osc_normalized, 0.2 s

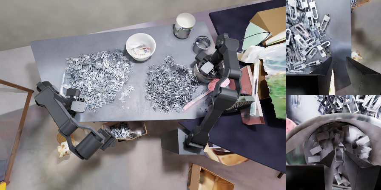R 413 -336 67, -2 1 -100, 73 68 -1, 11. L 149 399 104, -2 0 -100, -100 7 2, 21. Camera -1 49 860, 30 0 -95, 1 -100 1

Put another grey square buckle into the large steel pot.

[-0.003, -0.001, -0.083, 0.000, 0.000, 0.000, 1.00, 0.000, -0.002, -0.001, 0.000, 0.000, 0.000, 0.49]
